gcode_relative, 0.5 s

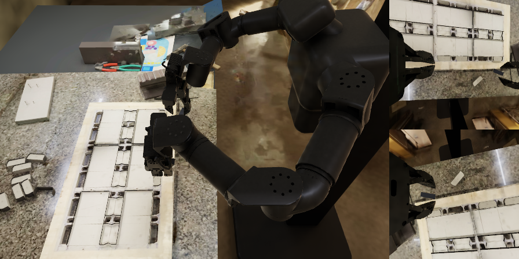R 446 -120 75, -2 -4 -100, 98 -17 -2, 45. L 484 206 109, 1 -26 -97, -100 -1 -1, 5. Camera 377 726 931, 0 -66 -75, -100 0 0

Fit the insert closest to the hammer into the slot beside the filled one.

T1 G91 G1 X-42.9 Y65.4 Z-6.6 A-6.7 B1.5 C34.7 S46.1
T2 G91 G1 X-19.0 Y78.1 Z10.8 A0.1 B0.0 C0.2 S4.8
